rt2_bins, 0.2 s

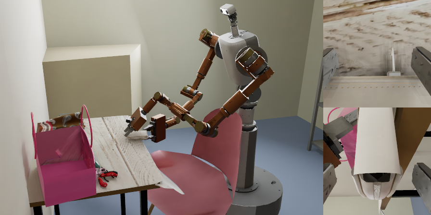R 668 137 14, 76 65 0, -1 1 -100, 55. L 780 143 31, 65 0 -76, 0 -100 0, 52. Base. Camera 788 1921 829, -11 -93 -34, -99 12 0

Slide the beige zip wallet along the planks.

0 128 128 128 128 128 128 88 127 129 128 128 128 129 99 128 128 128
